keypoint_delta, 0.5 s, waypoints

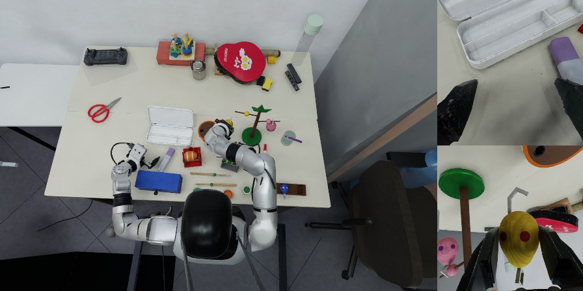R 33 854 409, 28 75 60, -78 -19 60, 40. L -298 968 334, 44 58 68, 81 7 -58, 83. Camera 1004, 0 94 35, 100 0 0

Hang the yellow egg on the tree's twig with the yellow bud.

R497479506487451559544473505 L500500500
